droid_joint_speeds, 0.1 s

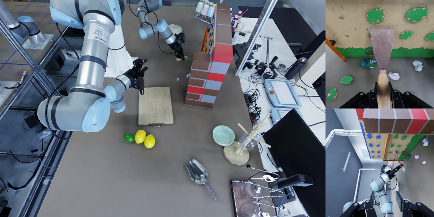R joints 0 -113 110 45 58 89, 270 -334 328, 52 85 -3, -1 -4 -100, 55. L joints -23 -137 -88 -103 -72 -66, 521 -3 133, 59 -7 -80, -13 -99 0, 28. Camera 420 -1129 1000, -3 58 -82, 100 6 1

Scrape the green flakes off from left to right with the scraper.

[0.00, 0.00, 0.00, 0.00, 0.00, 0.00, 0.37, -0.03, -0.02, 0.03, -0.03, -0.02, 0.01, 1.00]
